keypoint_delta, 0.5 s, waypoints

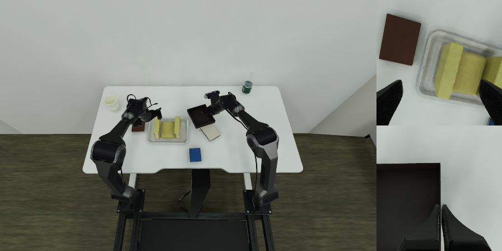R 130 920 616, -24 92 32, 92 11 38, 3. L -200 893 543, 7 96 26, 95 -15 27, 99. Camera 1033, 1 87 50, 100 -1 0

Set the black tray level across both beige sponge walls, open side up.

R324481443540497534534495520 L467484442500466558536514489
